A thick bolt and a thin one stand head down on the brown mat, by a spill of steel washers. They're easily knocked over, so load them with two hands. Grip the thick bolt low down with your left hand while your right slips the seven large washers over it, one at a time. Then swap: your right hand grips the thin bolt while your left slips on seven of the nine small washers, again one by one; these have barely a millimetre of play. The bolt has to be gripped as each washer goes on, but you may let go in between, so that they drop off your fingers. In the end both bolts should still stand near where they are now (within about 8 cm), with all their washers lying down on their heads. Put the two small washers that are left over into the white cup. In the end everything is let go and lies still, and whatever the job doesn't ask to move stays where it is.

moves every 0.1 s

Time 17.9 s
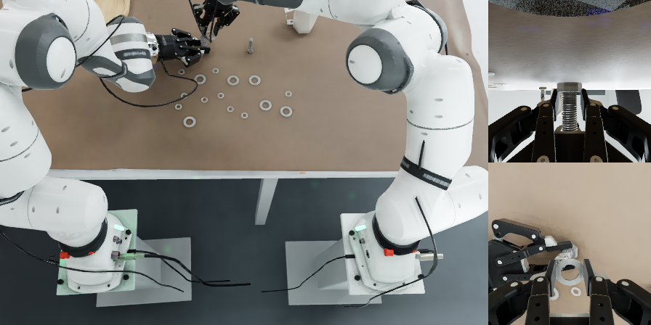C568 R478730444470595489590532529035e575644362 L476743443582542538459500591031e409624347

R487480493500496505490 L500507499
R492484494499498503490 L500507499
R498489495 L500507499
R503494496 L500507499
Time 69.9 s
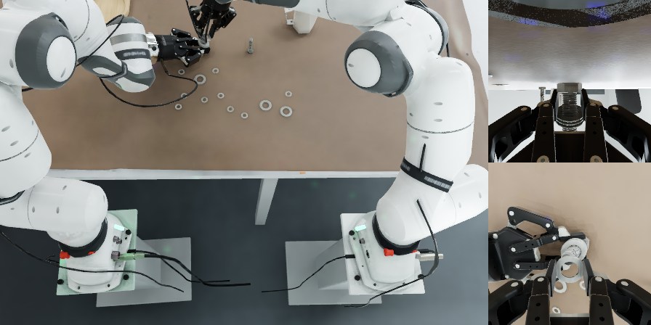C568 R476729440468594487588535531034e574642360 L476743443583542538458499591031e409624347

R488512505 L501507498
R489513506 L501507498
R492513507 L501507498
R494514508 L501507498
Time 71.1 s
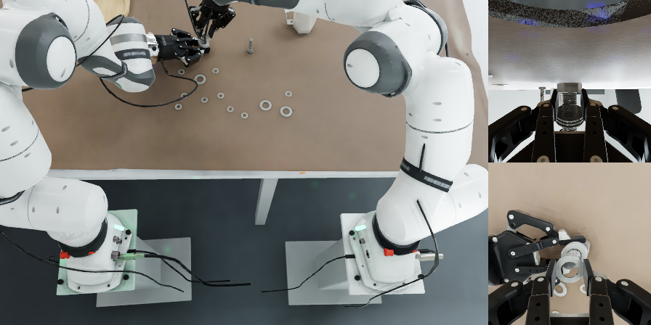C568 R475730441467594488588535531034e573642360 L476743443583542538458499591031e409624347

R494513503 L501507498
R494511501 L501507498
R494510500 L501507498
R495509498 L501507498
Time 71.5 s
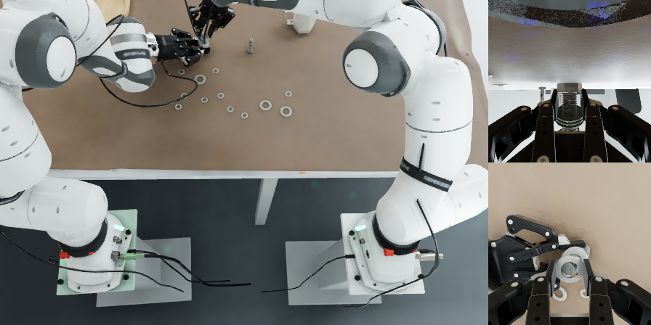C568 R474731442466593489588535531034e573643361 L476743443583542538458499591031e409624347

R496508499 L501507498
R498507499 L501507498
R499502501 L500507498
R498496501 L500507498
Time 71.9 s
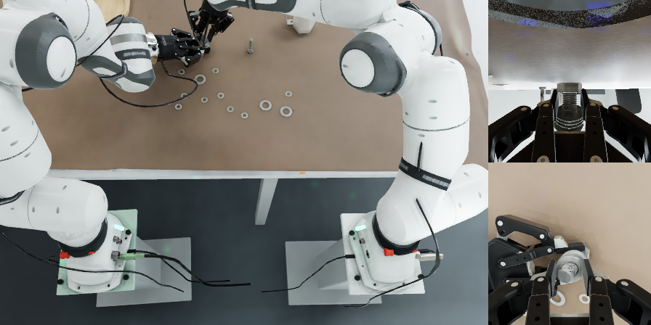C568 R474735442467593487588536530034e572645362 L476743443583541538459499591031e409624347

R498492501 L500507498
R499491501 L500507498
R499492501 L500507498
R499495500 L500507498
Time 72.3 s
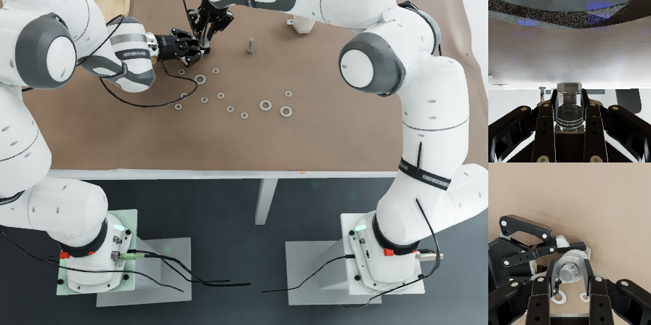C568 R474733442467594487588535531034e572645362 L476743443583541538459499591031e409624347

R499497500 L500507498
R499497500 L500507498
R500498500 L500507498
R500498500 L500507498
R500498500501500500514 L500507498
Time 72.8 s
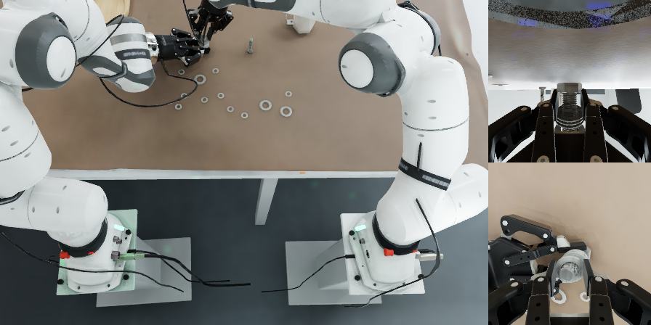C568 R473733442467594487588535531034e572645362 L476743443583541538459499591031e409624347

R500498500501500500513 L500507498
R500497500501500500513 L500507498
R501498500501501500506 L500507498
R504496502500501500511 L500507498
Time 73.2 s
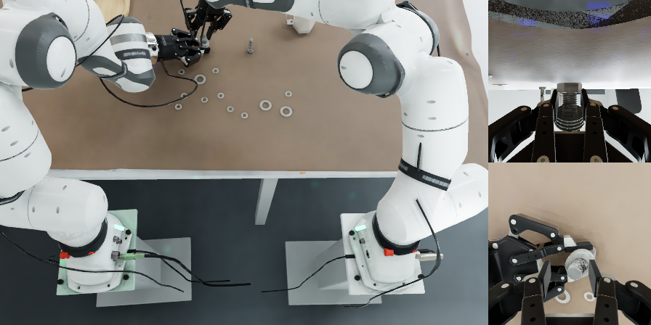C568 R472732441467594488588535532047e571645361 L476743443583541538458499591031e409624347

R506494503500501500511 L500507498
R507483502500501500510 L500507498
R507473502 L500507498
R517472490499503497500 L500507498
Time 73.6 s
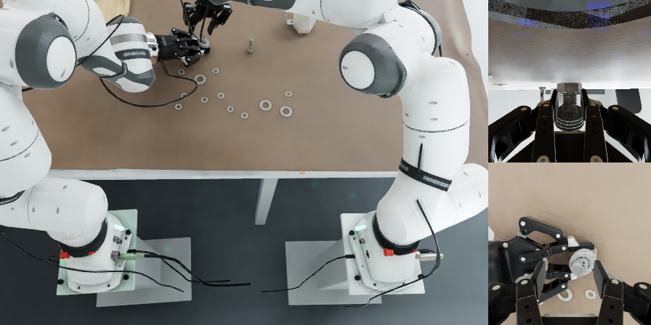C568 R472727442466594489588535533058e572643360 L476743443583541538458499591031e409624347

R527476478499504495500 L500507498
R536489467499506493500 L500507498
R544503459499507491500 L500507498
R548511456499508490500 L500507498
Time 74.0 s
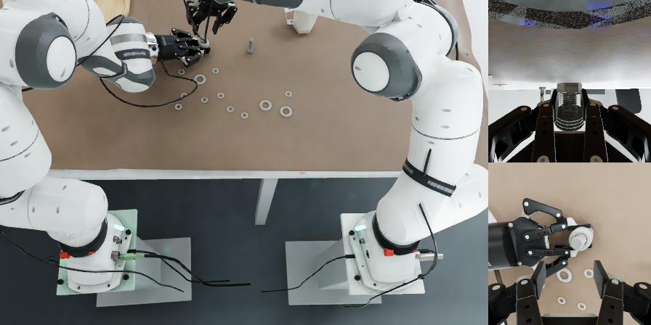C568 R477722436470595490590531530058e575635355 L476743443583541538458499591031e409624347

R550515457500509490500 L500507498
R550516458501509491500 L500507498
R550515459502508491500 L500507498
R550515459502508491500 L500507498
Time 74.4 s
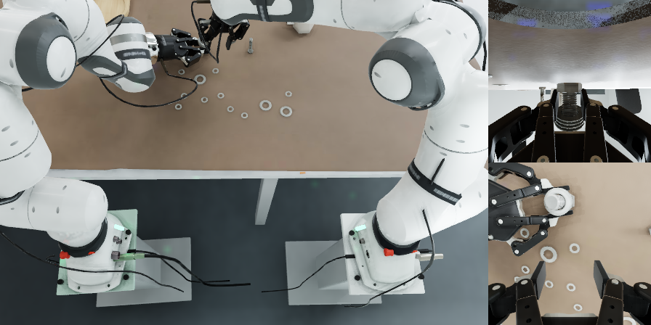C568 R487725424477597492594524525058e579626346 L476743443583541538458499591031e409624347

R551514460503509491500 L500507498
R550513461503509491500 L500507498
R550513461503508491500 L500507498
R550512461503508491500 L500507498
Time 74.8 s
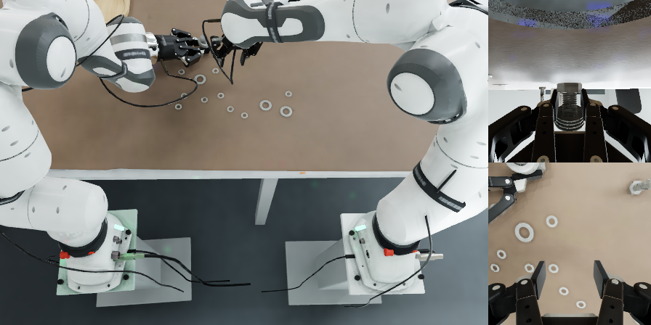C568 R497729414484599494596517520058e583620336 L476743443583541538458499591031e409624347

R548512462503508491500 L500507498
R548511462504508491500 L500507498
R547511462504508491500 L500507498
R544510465504508492500 L500507498
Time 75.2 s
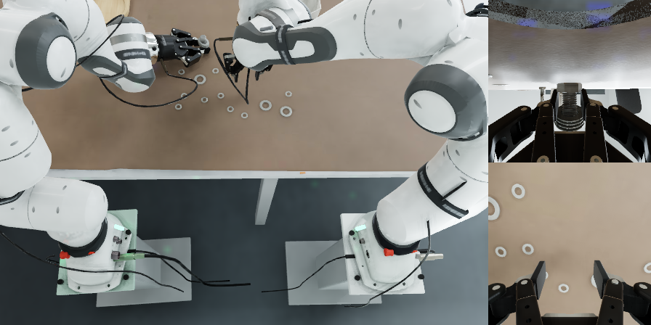C568 R507732403492600496598508515058e586615328 L476743443583541538458499591031e409624347

R542512466504508492500 L500507498
R540513468504508492500 L500507498
R531510477503506494500 L500507498
R525513483503505496500 L500507498
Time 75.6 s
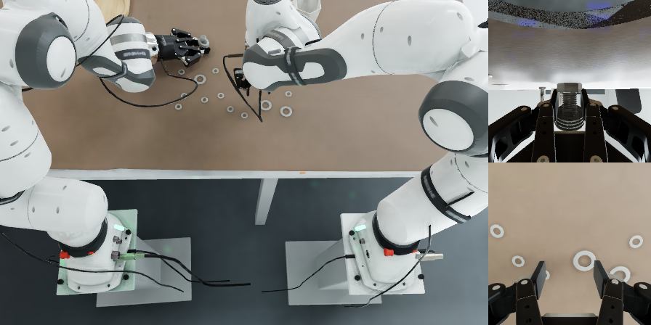C568 R515735395498600498599502511058e589613321 L476743443583541538458499591031e409624347

R521516488503504498500 L500507498
R517521492502503499500 L500507498
R515523494502503499500 L500507498
R513519496502503499500 L500507498
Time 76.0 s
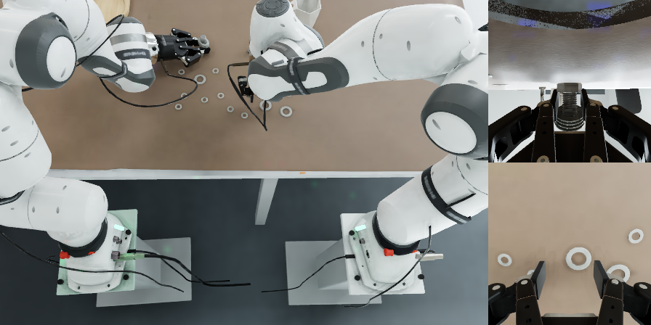C568 R518739393499600499599501510058e589612320 L476743443583541538458499591031e409624347

R510518498501503499500 L500507498
R508517499501503499500 L500507498
R507514500501503499500 L500507498
R507515501 L500507498
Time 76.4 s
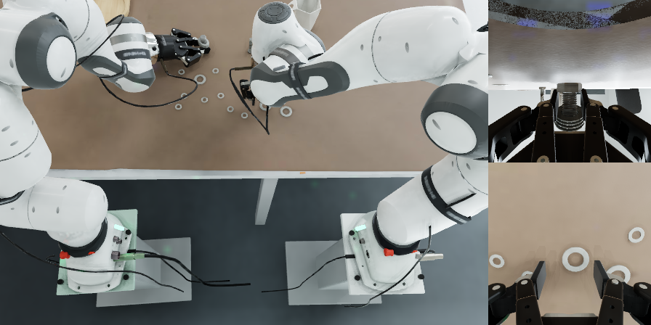C568 R519742392499600500600501510058e589612320 L476743443583541538458499591031e409624347

R506517501 L500507498
R506517501 L500507498
R506517500 L500507498
R506516501 L500507498
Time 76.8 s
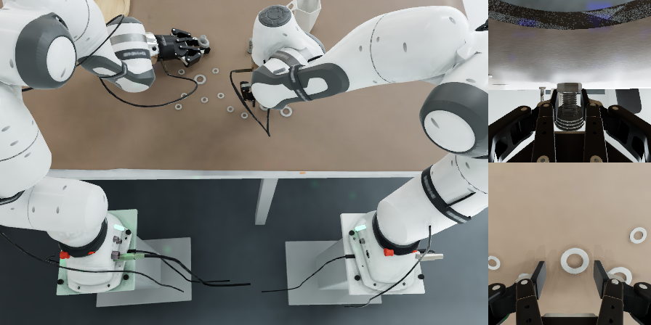C568 R519744391499600500600501510058e589613321 L476743443583541538458499591031e409624347

R506515501 L500507498
R506515501 L500507498
R506514501 L500507498
R506513501 L500507498
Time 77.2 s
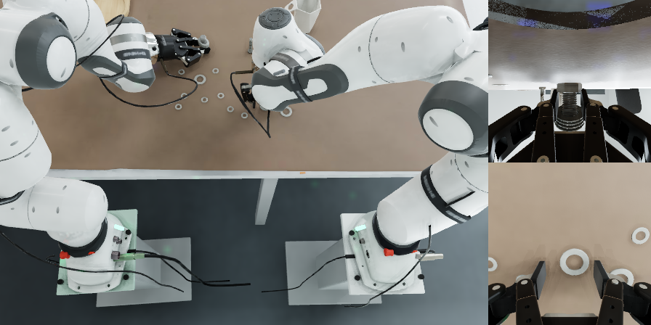C568 R519745391499600500600501510058e588613321 L476743443583541538458499591031e409624347

R505512501 L500507498
R505511502 L500507498
R504509502 L500507498
R503506501 L500507498
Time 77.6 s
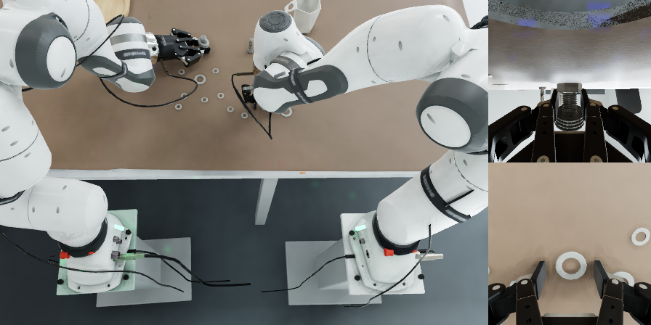C568 R520747391500600500600500508058e588613322 L476743443583541538458499591031e409624347

R501503501 L500507498
R501502501 L500507498
R501502500 L500507498
L500507498
L500507498
L500507498
L500507498
L500507498
L500507498
L500507498
L500507498
R501501500 L500507498
R501500500 L500507498
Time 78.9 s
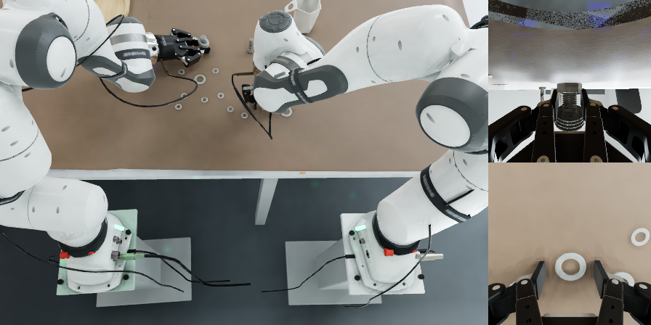C568 R521747392500600500600500507058e588613323 L476743443583541538458499591031e409624347

R501499500500499500460 L500507498
R501498500500499500460 L500507498
R501498500499500500460 L500507498
R500498497499499500462 L500507498
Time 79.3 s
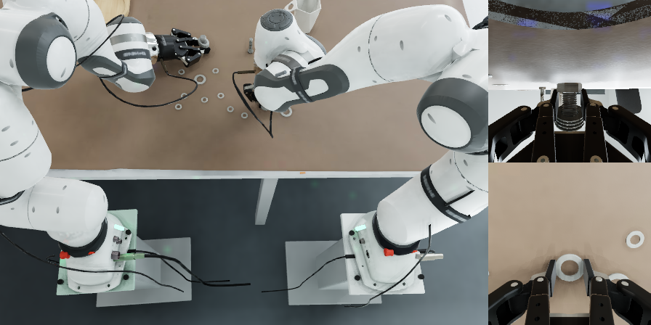C568 R521747393500600501600500507035e588613322 L476743443583541538458499591031e409624347

R500495495499499500465 L500507498
R500495495499499500465 L500507498
R500491495499499500465 L500507498
R500488495 L500507498
R498478497 L500507498
R496468499 L500507498
R488462510498497502490 L500507498
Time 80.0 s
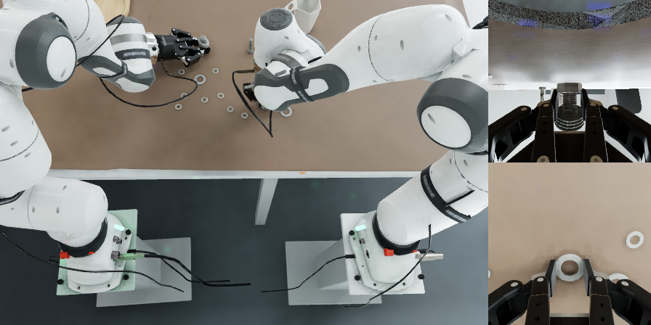C568 R521746393500600501600500507035e588613322 L476743443583541538458499591031e409624347

R480457520498496505490 L500507498
R481462518497495505490 L500507498
R477467522496494506490 L500507498
R473474525495493507490 L500507498
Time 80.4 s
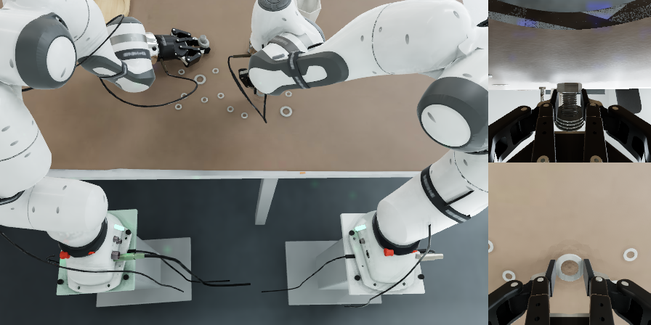C568 R517738400497600503599503510035e588613323 L476743443583541538458499591031e409624347

R469478527494493508490 L500507498
R465481531494493509490 L500507498
R462482534493493509490 L500507498
R462481533494493509490 L500507498
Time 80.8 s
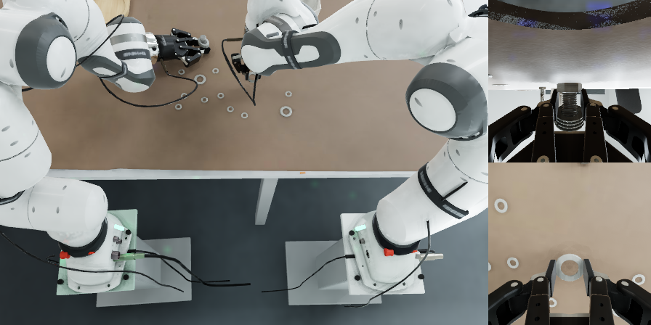C568 R510735410491600501598509515035e586616330 L476743443583541538458499591031e409624347

R461480533493492510490 L500507498
R460478533494492510490 L500507498
R461477531494492510490 L500507498
R460476531494492510490 L500507498
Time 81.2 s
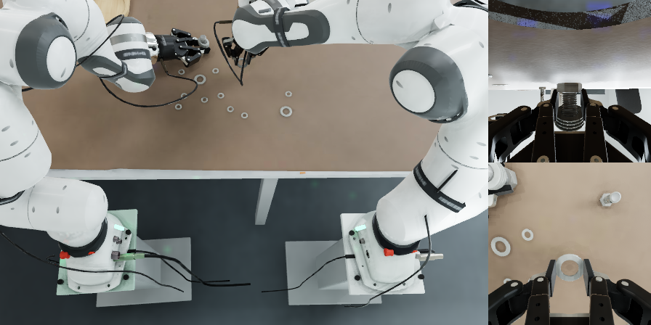C568 R502733421484599499597516519035e583621339 L476743443583541538458499591031e409624347

R458475531494491511490 L500507498
R459475530494491511490 L500507498
R458474531494491511490 L500507498
R457473531494491511490 L500507498
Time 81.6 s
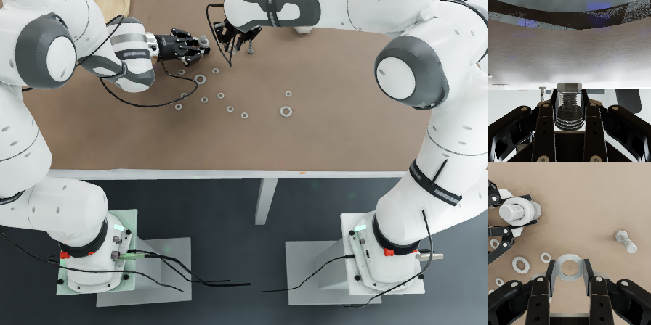C568 R495730432479598497595521524035e580627347 L476743443583541538458499591031e409624347

R458473527494491511490 L500507498
R459473523494491511490 L500507498
R462474518494492511490 L500507498
R465475514494492510490 L500507498
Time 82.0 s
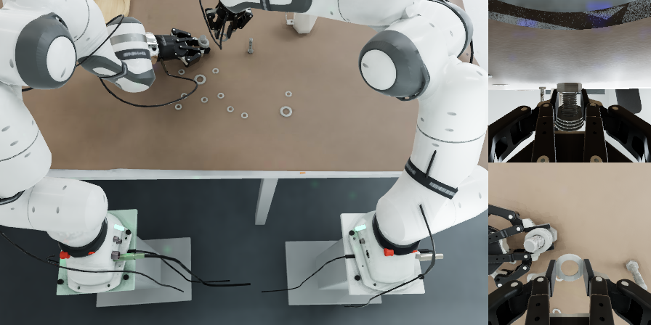C568 R488729441474596494593526527035e577634355 L476743443583541538458499591031e409624347

R470475508495493509490 L500507498
R471476502495494508490 L500507498
R472477497496494508490 L500507498
R472477493496494507490 L500507498
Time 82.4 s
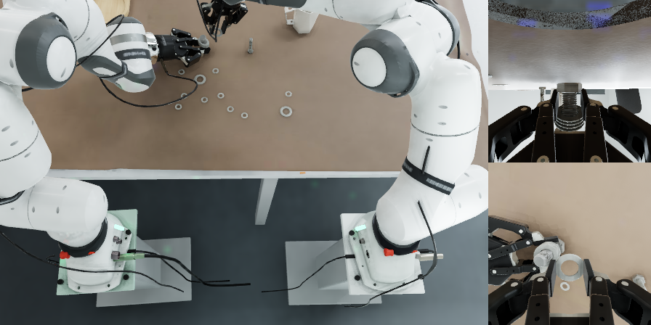C568 R484729445472596493592529527035e576639359 L476743443583541538458499591031e409624347

R473477491496494507490 L500507498
R476477491496494506490 L500507498
R476478490497494506490 L500507498
R476478489497495506490 L500507498
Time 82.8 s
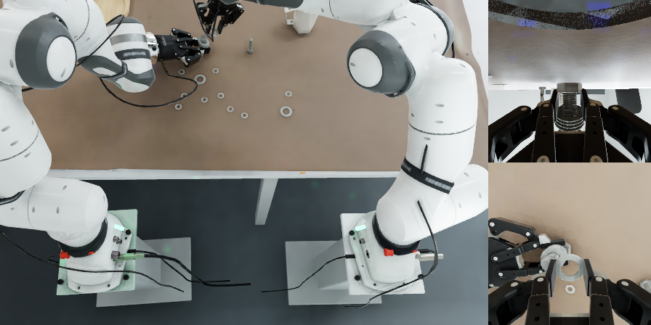C568 R481729445471595492591530528035e575640359 L476743443583541538458499591031e409624347

R477479488497495505490 L500507498
R479478489497495505490 L500507498
R481477491497496505490 L500507498
R484477492497496505490 L500507498
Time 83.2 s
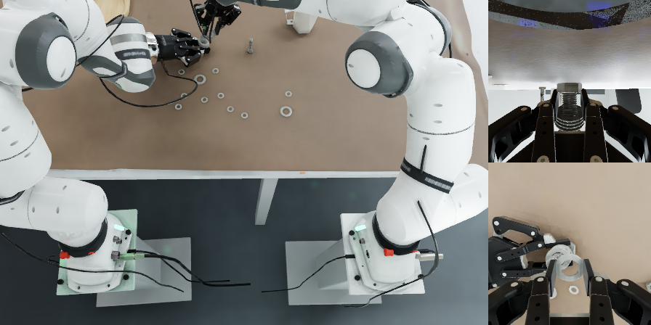C568 R479729444471595492591530529035e574641359 L476743443583541538458499591031e409624347

R485477492497496505490 L500507498
R485477492497496505490 L500507498
R487480492497496504490 L500507498
R491486494498497503490 L500507498
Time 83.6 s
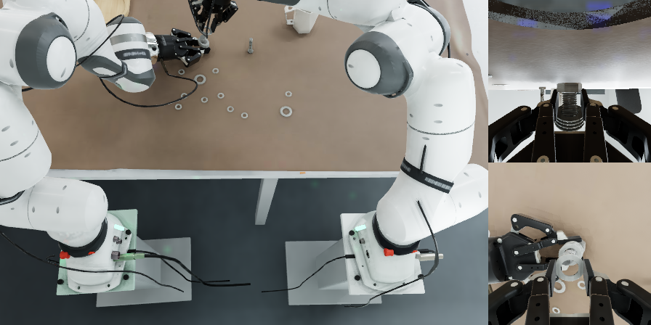C568 R476725443468594489589534530035e574641359 L476743443583541538458499591031e409624347

R496494496499498502490 L500507498
R499500498 L500507498
R501503499 L500507498
R501503499 L500507498
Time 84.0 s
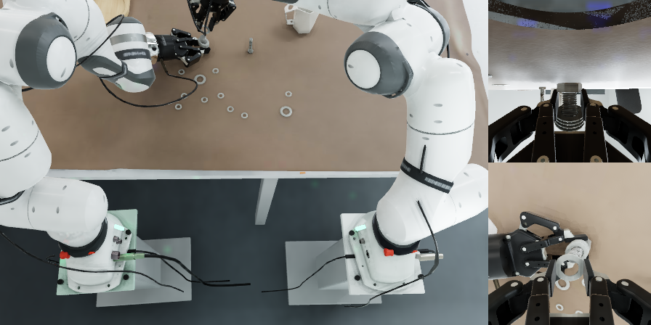C568 R475723442467594488588535531035e573641359 L476743443583541538458499591031e409624347

R502502499 L500507498
L500507498
L500507498
L500507498
R502506500 L500507498
R502512500 L500507498
R501514500 L500507498
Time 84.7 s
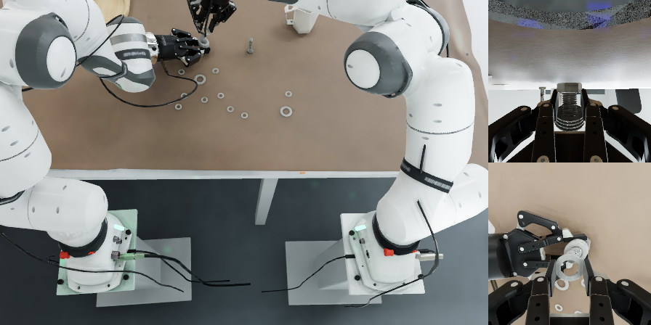C568 R476725442467594487588535531035e573641360 L476743443583541538458499591031e409624347

R501515501 L500507498
R500513501 L500507498
R500510501 L500507498
R499508501 L500507498
